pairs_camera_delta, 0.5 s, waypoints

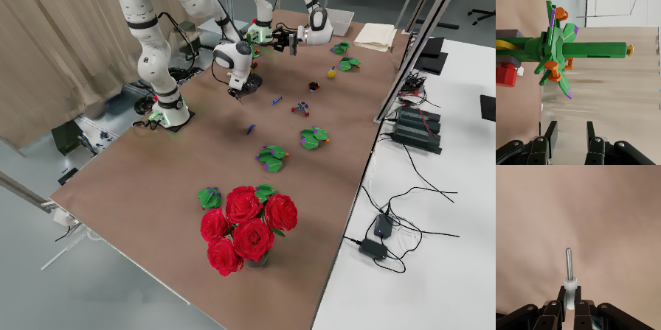R -56 -389 1302, -11 32 94, -89 39 -24, 14. L 119 -737 1342, -95 -9 28, -18 -60 -78, 36. Camera 866, -3 -60 -80

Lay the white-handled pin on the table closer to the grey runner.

R: position x=+27 y=+9 z=+4 rotation rx=+3.1 ry=+9.3 rz=+15.4 grip=-13 | L: position x=+0 y=-1 z=+0 rotation rx=+0.2 ry=-0.1 rz=-0.3 grip=-1
